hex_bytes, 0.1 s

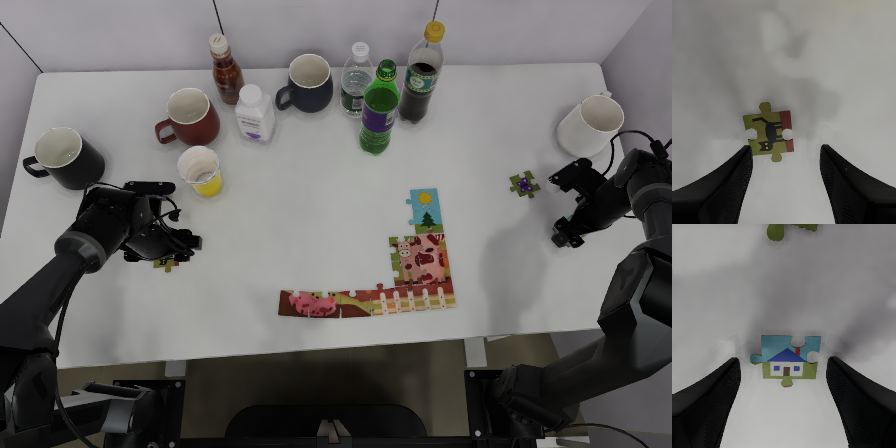R 451 824 303, 0 100 -1, 82 0 57, 70. L -277 811 248, 0 100 4, 100 0 -1, 56. Camera 848, 2 94 35, 100 -2 0

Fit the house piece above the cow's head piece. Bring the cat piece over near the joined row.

8008008008008008004A780B7E68067FE7EF7E96EA
